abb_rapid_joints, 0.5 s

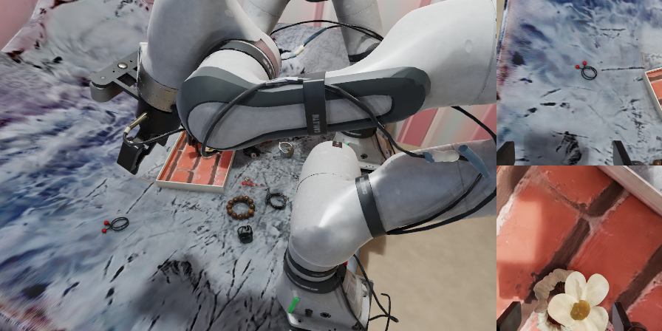R joints 18 26 3 -128 -3 155 61, 508 -105 30, 1 0 -100, -62 -78 -1, 84. L joints 7 -63 5 -164 -1 128 10, 346 359 388, 46 -1 -89, 1 -100 1, 89. Camera -21 701 767, 30 -69 -66, -91 -40 0
T_ROB_R: MoveAbsJ [18.4,26.5,2.8,-127.9,-2.7,154.7,61.2], vmax, fine, tool0;
T_ROB_R: g_MoveTo 84.4;
T_ROB_L: MoveAbsJ [7.1,-63.2,4.7,-164.2,-1.3,127.6,9.7], vmax, fine, tool0;
T_ROB_L: g_MoveTo 88.7;

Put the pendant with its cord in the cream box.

T_ROB_R: MoveAbsJ [18.2,26.1,2.8,-128.4,-2.6,154.4,61.1], vmax, fine, tool0;
